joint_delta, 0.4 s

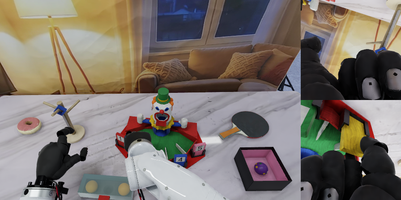R joints -67 -81 31 -86 -68 41 31, 469 59 71, 9 24 -97, -95 31 -1, 24, tips -55 -112 190, -44 -145 199, -50 -116 104, -25 -109 113, -14 -106 107. L joints 118 -68 -86 -105 52 -1 31, 427 233 175, 75 -59 -31, 66 63 40, 56, tips -35 104 213, -20 166 217, -23 116 122, -2 109 119, 11 106 111. Camera 82 -8 695, 72 1 -69, 0 -100 -1

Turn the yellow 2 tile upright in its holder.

R483490518508485486498504t501500500i500501500 L500500500500500500500503t501501500i500500500
